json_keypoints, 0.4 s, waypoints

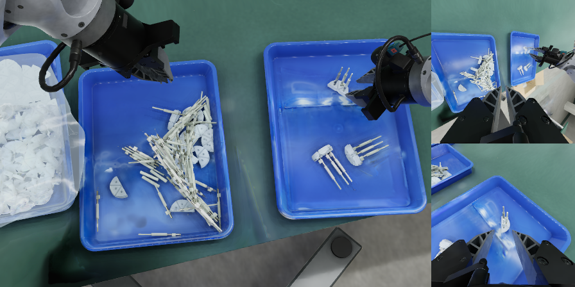R 520 -250 45, 37 43 -82, 75 -66 -1, 34. L 446 67 239, -6 -46 -89, -5 -88 46, 8. Camera 105 15 887, 36 -2 -93, -5 -100 0
{"right": {"points": [475.4, -301.8, 143.7, 500.1, -232.0, 45.5, 540.2, -267.7, 45.0]}, "left": {"points": [453.0, 121.9, 345.7, 445.6, 54.3, 245.9, 446.9, 78.7, 233.1]}}

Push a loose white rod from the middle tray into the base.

{"right": {"points": [467.7, -314.7, 163.6, 493.2, -245.1, 65.4, 533.7, -281.5, 65.2]}, "left": {"points": [453.1, 122.1, 345.5, 445.5, 54.6, 245.7, 446.9, 78.7, 233.0]}}
